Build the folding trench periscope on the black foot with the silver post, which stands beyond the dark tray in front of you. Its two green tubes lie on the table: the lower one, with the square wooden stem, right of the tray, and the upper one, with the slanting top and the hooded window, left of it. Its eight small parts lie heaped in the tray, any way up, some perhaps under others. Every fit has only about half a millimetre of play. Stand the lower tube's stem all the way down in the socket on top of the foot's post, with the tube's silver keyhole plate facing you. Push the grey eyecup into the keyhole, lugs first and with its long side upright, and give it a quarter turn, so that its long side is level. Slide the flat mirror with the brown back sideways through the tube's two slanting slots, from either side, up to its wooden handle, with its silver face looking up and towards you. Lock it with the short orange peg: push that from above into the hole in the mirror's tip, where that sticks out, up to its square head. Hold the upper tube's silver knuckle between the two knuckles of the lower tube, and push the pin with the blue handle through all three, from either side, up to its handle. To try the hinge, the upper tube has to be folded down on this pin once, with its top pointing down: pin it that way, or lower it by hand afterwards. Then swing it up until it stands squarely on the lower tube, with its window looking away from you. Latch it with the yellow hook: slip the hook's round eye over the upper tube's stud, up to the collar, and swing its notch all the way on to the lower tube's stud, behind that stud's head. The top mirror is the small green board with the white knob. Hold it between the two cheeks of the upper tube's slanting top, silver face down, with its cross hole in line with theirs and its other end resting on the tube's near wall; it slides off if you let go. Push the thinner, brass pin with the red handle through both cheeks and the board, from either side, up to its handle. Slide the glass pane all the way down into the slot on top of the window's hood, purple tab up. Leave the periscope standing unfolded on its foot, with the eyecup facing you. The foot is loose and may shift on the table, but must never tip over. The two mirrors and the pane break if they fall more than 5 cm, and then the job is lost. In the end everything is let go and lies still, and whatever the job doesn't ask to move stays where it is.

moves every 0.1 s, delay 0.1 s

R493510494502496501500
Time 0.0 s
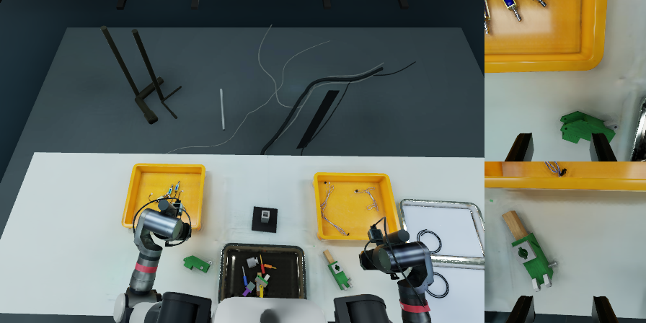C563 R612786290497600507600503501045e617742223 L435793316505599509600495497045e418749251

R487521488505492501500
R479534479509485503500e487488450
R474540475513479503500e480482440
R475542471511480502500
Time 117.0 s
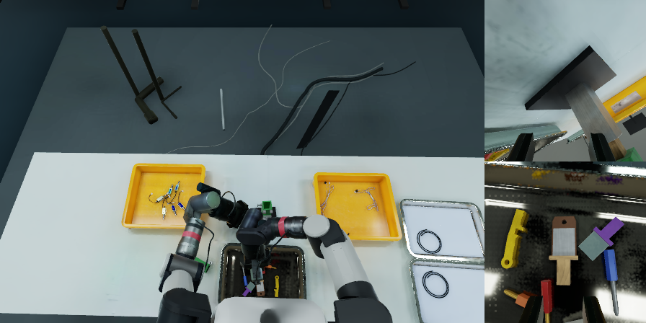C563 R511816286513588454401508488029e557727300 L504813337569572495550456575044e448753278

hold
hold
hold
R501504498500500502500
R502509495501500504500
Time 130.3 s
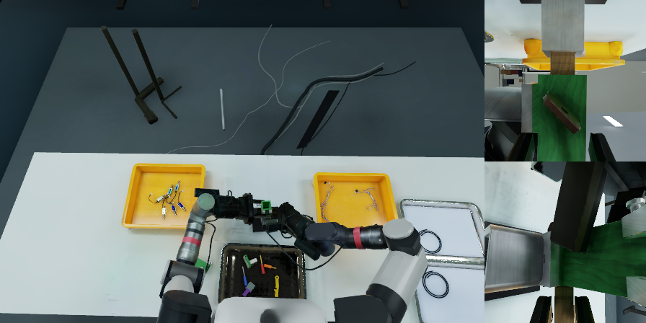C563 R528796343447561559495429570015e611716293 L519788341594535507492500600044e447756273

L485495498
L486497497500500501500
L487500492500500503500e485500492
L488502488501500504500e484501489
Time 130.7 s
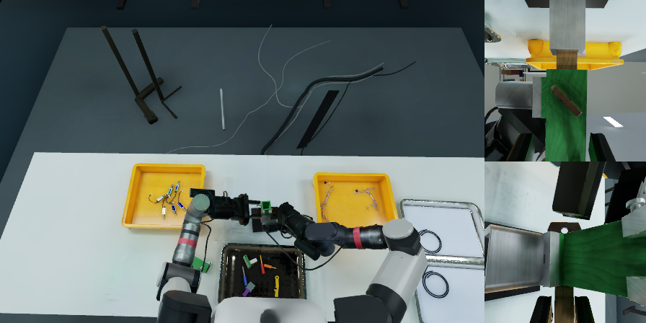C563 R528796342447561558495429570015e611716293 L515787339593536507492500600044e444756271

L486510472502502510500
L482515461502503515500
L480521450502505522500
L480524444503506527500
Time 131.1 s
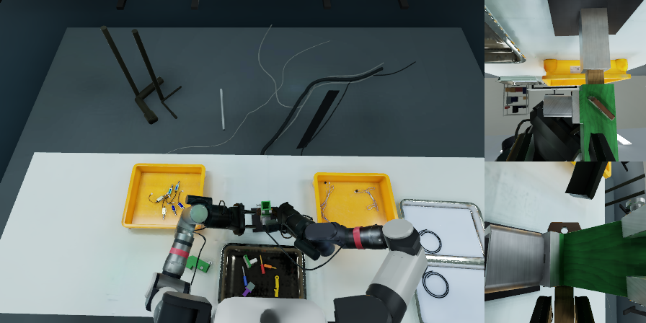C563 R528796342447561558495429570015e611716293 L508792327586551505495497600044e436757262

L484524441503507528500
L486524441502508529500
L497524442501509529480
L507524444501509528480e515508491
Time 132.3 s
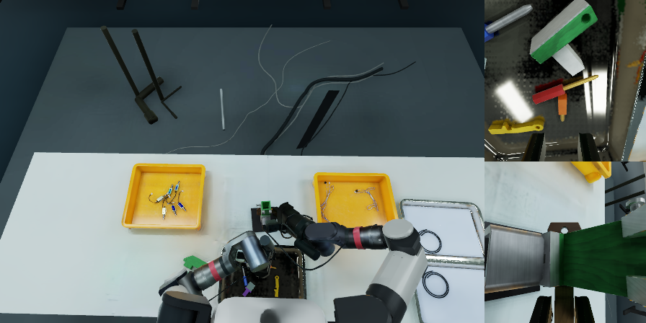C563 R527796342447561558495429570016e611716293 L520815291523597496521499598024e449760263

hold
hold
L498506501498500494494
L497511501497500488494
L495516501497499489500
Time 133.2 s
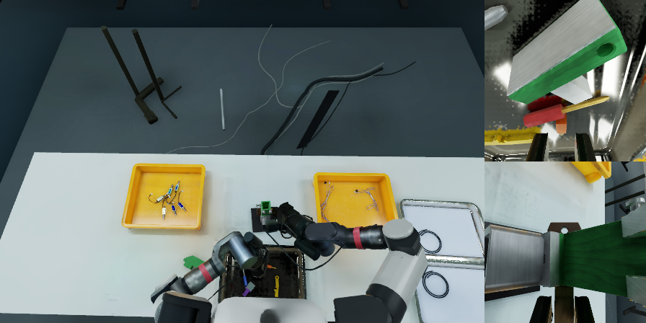C563 R527796342446561558495429570016e611716293 L521824291539592492520500598019e443760258

L504508499
L502504500501501500481
L501501500500501500481
L501500500500500499492
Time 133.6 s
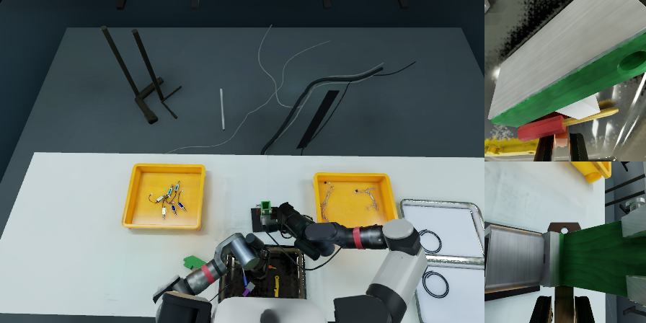C563 R527796342446561558495429570016e611716293 L522826291539592492521500598009e444761258

L501500500500500500492
L500500500500500500492
hold
hold
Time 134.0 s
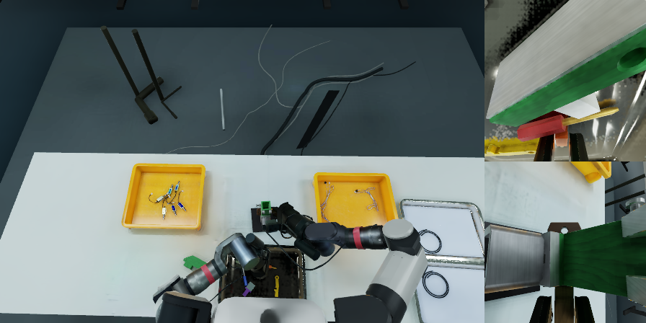C563 R527796342446561558495429570016e611716293 L522826291539592492521500598009e445761258

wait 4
R500500500500500500514
R499500500500500500509
R499500500500500500507
R502500502
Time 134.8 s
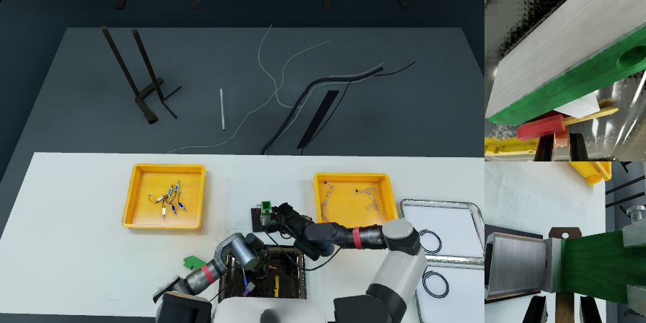C563 R527796342446561558495429570024e612715292 L522826291539592492521499598009e444761258

R508492496496499504500 L499484500502502499492
R513484490491498507500 L498469500503504499492
R513482496481495513500 L484469502514520494492
R506486501482495512500 L485484503513518494492
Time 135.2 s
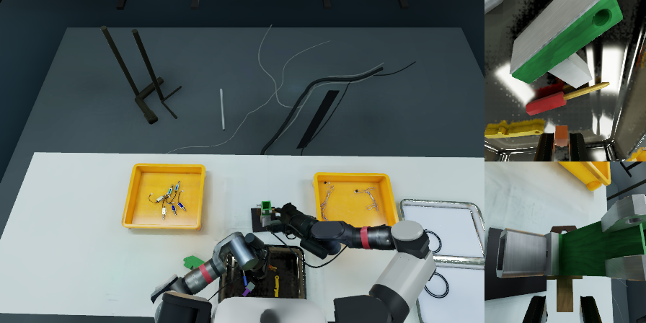C563 R529792338439562549498437578024e616712291 L521818291542591494529493595009e441759258

R508485509480495514500 L474490500515521494492
R502488503482495512500 L487491499512517495492
R506485510477495512500 L477496501518521496492
R501483506467491515500 L475494501527534492492
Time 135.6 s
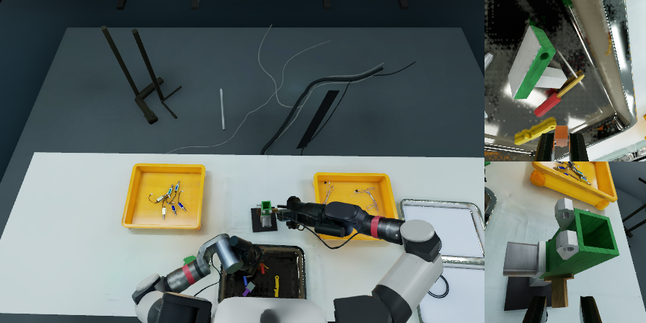C563 R530787339424560525500462592024e617707291 L514814292549587500553470579009e427754258

R498486511471492511500 L470492507532537494492
R492490509476492508500 L478487513534536494492e465470500
R488499504488496504500 L488483517535535495492e475475503
R488507502 L493483520536533497492
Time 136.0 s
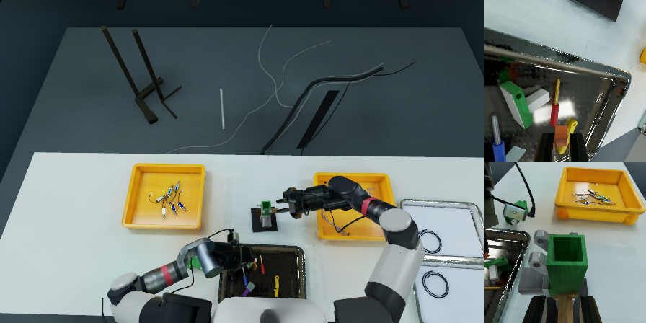C563 R528781342414551495493498600024e606708299 L505809296561579511576438519009e412742258

R493506499 L500481520539533498492
R499503499 L502482521540532499492
R502501500 L504483521541530501492
L504483522542528502492
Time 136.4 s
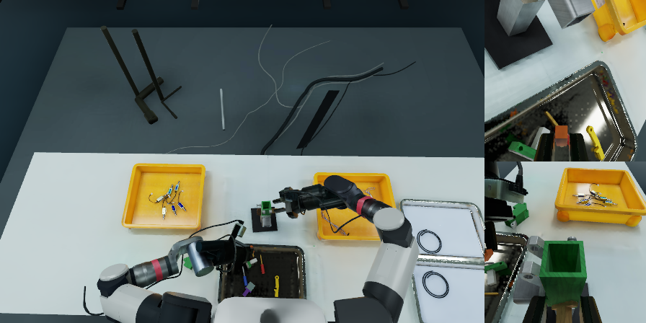C563 R525783342414550494492499600024e604710300 L505801305572566522566446447009e406734263

L506483521543526504492
L506483522544524505492
L508482522545523506492
L508481524546521507492
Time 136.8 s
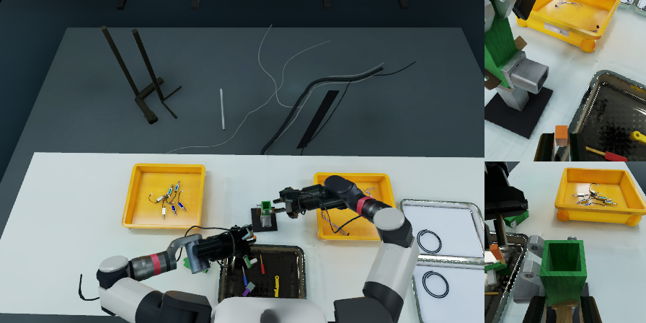C563 R526783342414550494493499600024e604710300 L508793314579552532538499408009e406730268

L510481525543518507492
L510481528541515508492
L508487528533511507492
L507492527526508505492
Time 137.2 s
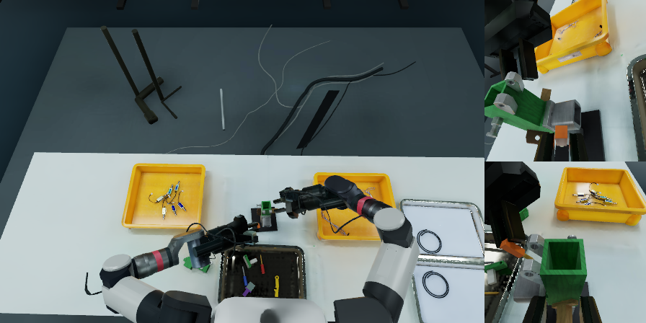C563 R526783342414550494493499600024e604710300 L512786325583539540512558419009e408732269

L503502521514504502492
L501508515503501500492
L500507507
L501502502
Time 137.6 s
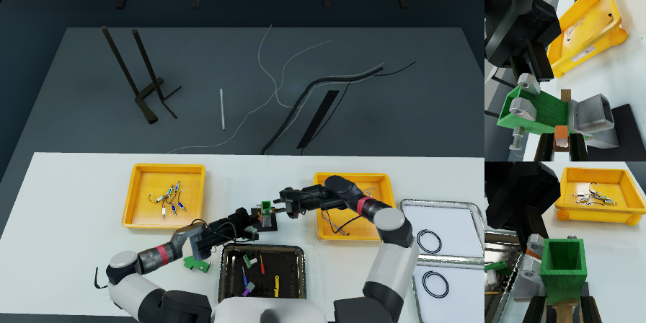C563 R526783342414550494493499600024e604710300 L513786332584534542506571430009e411734272

hold
hold
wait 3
R499501500500499500521
R499501500500499500521
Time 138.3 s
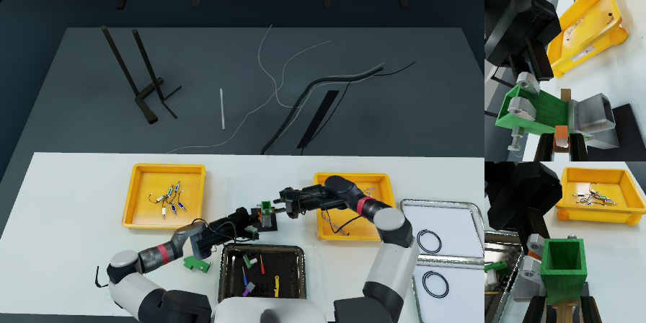C563 R526783342414550494493499600028e604710300 L513787333584534542506571430009e411734273

R498501500500500500513
R499501499
R499501499
R499501500
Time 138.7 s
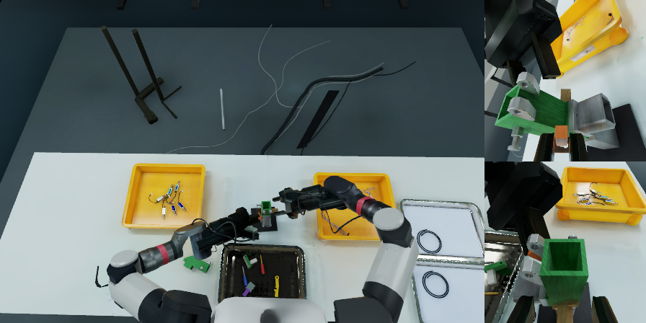C563 R525783341414550494493499600044e603711300 L513787333584534542506571430009e411734273

R492505500
R485509499
R482510498
R483508499
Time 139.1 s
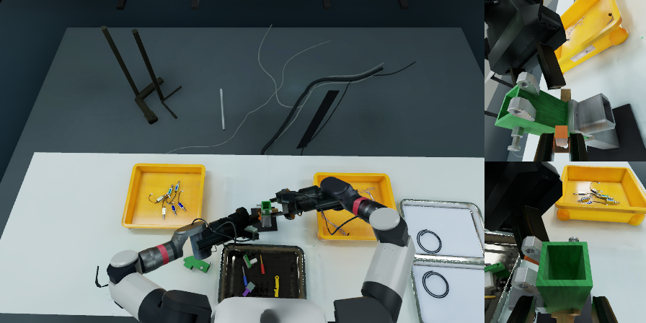C563 R522786341414551494493499600044e601712300 L513787333584534542506571430009e411734273

R487505500
R491503500
R496502501500500501460
R497500500500499501460
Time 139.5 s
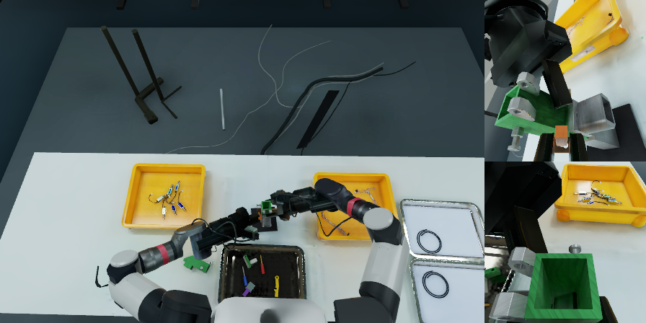C563 R518788341414551494492499600040e598714301 L513787333584534542506571430009e411734273

R498499500500499500465
R498499500500500500465
R498499500500500500465
hold
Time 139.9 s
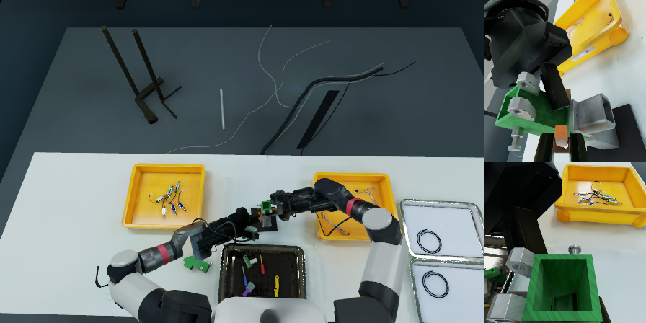C563 R518788341414550494492499600036e598715301 L513787333584534542506571430009e411734273

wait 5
L501502499
L501504498
L500504500
L499504502
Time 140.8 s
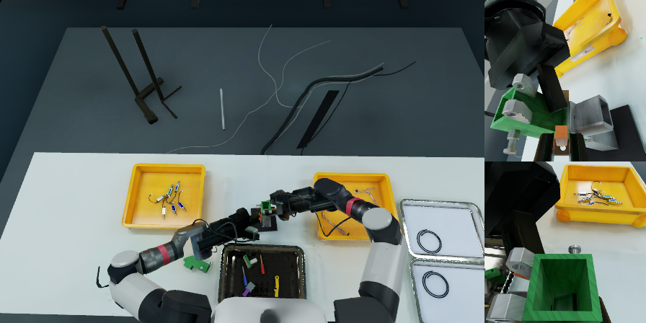C563 R518788341414550494492499600036e598715301 L513787332584534541506571430009e412735272

L500503502
L500502502
hold
hold
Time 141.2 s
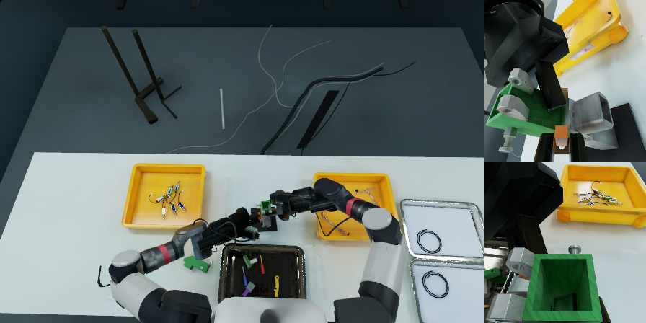C563 R518788341414550494492499600036e598715301 L513789333584534541506571430009e412735273

hold
hold
L500501501
L499501502
L499502502
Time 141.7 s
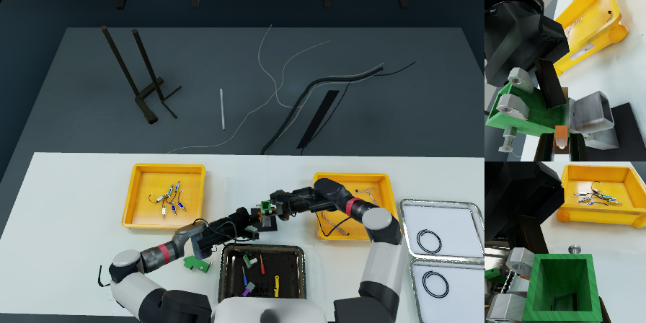C563 R518788341414550494492499600036e598715301 L513789333584534541506571430009e413735273

L499503503
L500505504
L500506506
L499506507
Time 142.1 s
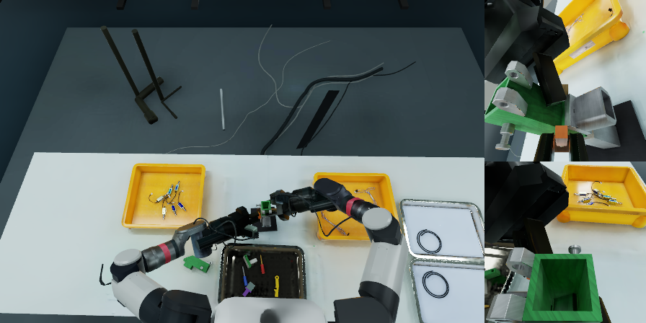C563 R518788341414550494492499600036e598715301 L513790335584534541506571430009e413736274

L499506507
L500505505
L500503503
L500502502
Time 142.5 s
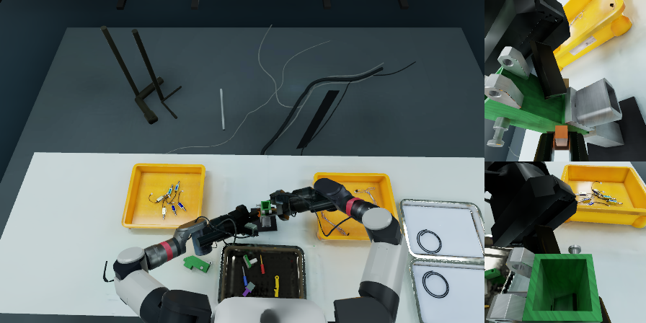C563 R518788341414550494492499600036e598714301 L513792337584534542506571430009e415736275

L500502502
L500502502
L499502502
L498502501
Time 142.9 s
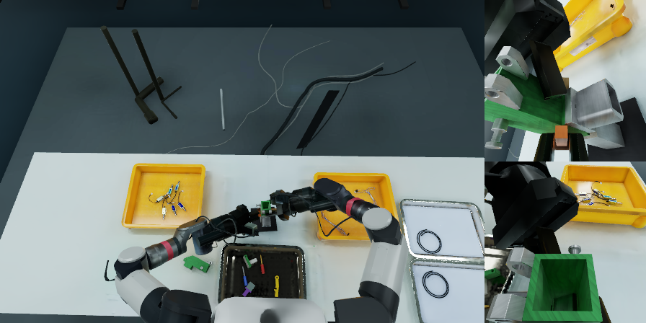C563 R518788341414550494492499600036e598714301 L513792337585533541506571430009e415737276

L498502501
L498502501
L498502501
L498502501
L498501501
L497501501
L497501501
L496501501
L496501501
L496501501
L496501501
L497501501
L497501501
L497501501
L497501501
L497501501
L497501501
R500500500500500500514 L499501500500500501514
R499500500500500500509 L500500500500500500509
R500500500500500500508 L501499500500500500506
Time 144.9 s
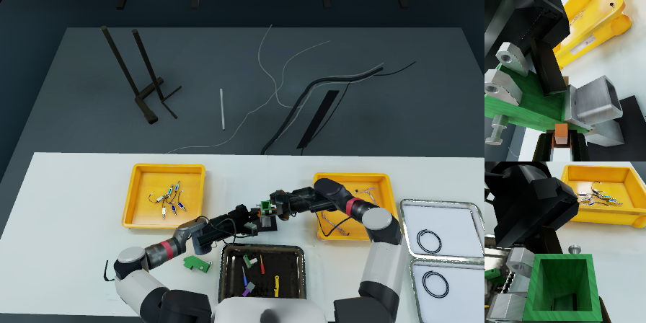C563 R517787341413550493492499600043e598714301 L512793338584534542506571430019e415736275

R502503500 L502498499
R516495501 L490496491499501501500
R529487501 L477493483498501503500
R538484483500492494500 L462501471494501512500
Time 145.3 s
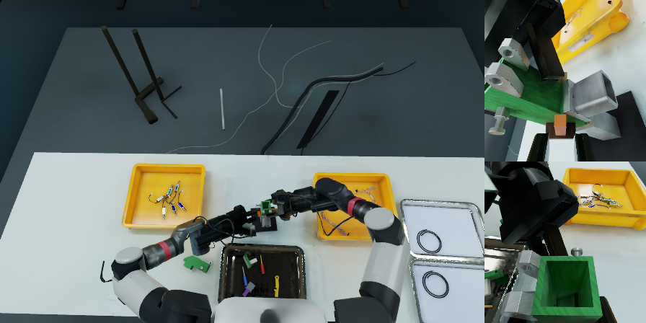C563 R520785341413550493492499600043e600712301 L509793336584536541504570429018e412733275

R538486461500483489500 L454508462491501520500
R533491449502477486500 L452511459488502526528
R530496444505474484500 L453511460486502528528
R520505444510471483500e509475496 L454509463486502530517
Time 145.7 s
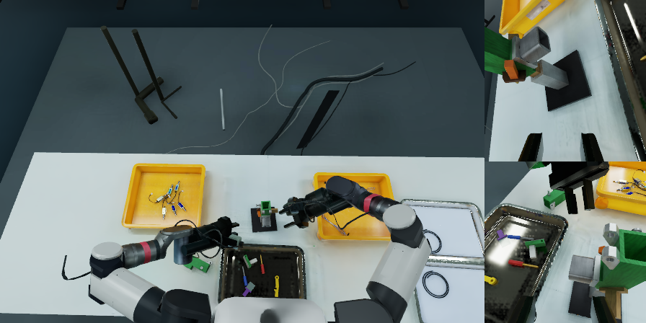C563 R534781324427563473466501594043e607700300 L489798321567566533484557419036e403714276

R514513449516468483500e503481499 L454509463486503531500
R487523462520469488500 L455509463486504530500
R468531473522472492500 L454510463486503529500e506488508
R456531481520477497500 L458512464487502525500e501504501
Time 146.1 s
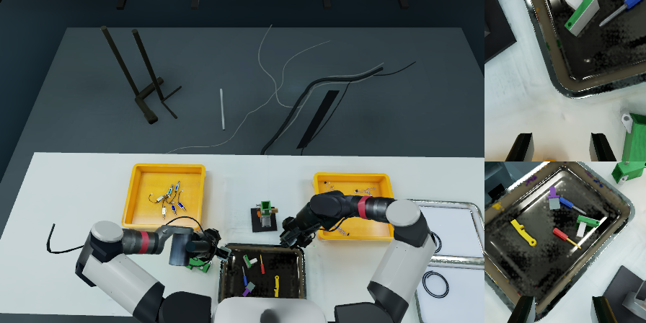C563 R535789306457584467430492571043e604692301 L468803306530594515462526411045e405696285

R456528488517482499500e455511517 L463513464488501521500
R461521493513487501500e465515511 L471515470492502515500
R464516494510489503500 L479516476494502509500
R476511497507493502500 L490516486497501504500e496519492
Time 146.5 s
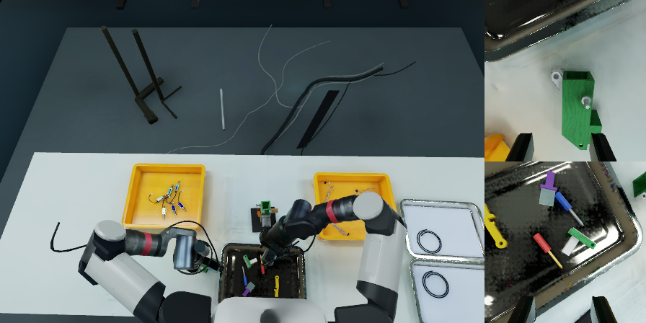C563 R518799302464591478415479549043e587695308 L452809294502600501457502410045e405699285

R484508498505496501500 L498516494e495522490
R494504500503498500500e500510500 L504509497
R499501500e507510499 L503503497
L503500500
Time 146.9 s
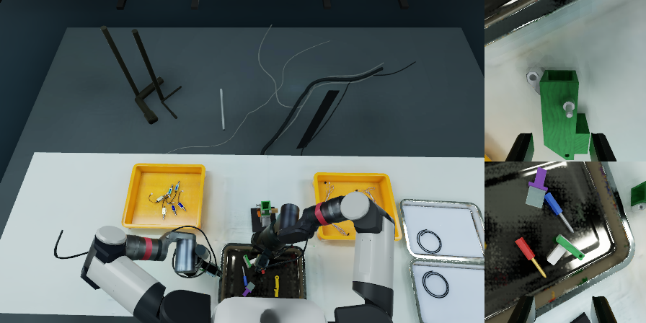C563 R512802301464592481413475542043e581697309 L450814292499600500457500410045e404704283

L503500499
L503500499
L504499499
L503499499
L503500499
hold
